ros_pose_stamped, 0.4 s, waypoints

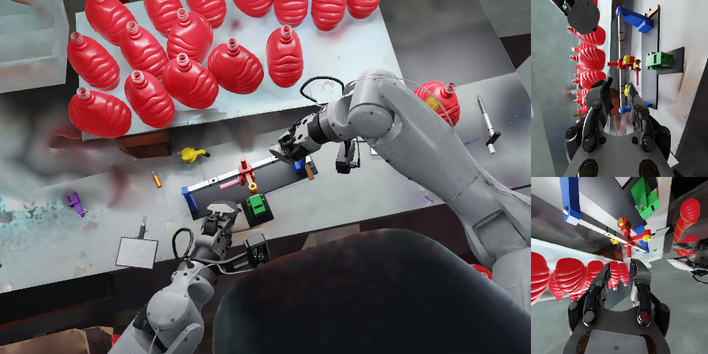R 487 -84 207, 15 59 -79, -84 50 22, 32. L 387 52 185, 75 -53 -39, -48 -4 -87, 24. Camera 163 35 1042, 31 -8 -95, -26 -97 0
right_pose: {position: {x: 0.4866, y: -0.0841, z: 0.2075}, orientation: {x: -0.435, y: 0.840, z: 0.242, w: 0.216}}
right_gripper: {position: 0.0321}
left_pose: {position: {x: 0.3871, y: 0.0524, z: 0.1855}, orientation: {x: -0.497, y: 0.670, z: -0.523, w: 0.175}}
left_gripper: {position: 0.0244}

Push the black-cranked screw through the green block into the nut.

right_pose: {position: {x: 0.4816, y: -0.1423, z: 0.2067}, orientation: {x: -0.384, y: 0.871, z: 0.217, w: 0.215}}
right_gripper: {position: 0.0331}
left_pose: {position: {x: 0.3888, y: 0.0520, z: 0.2071}, orientation: {x: -0.495, y: 0.669, z: -0.525, w: 0.177}}
left_gripper: {position: 0.0249}
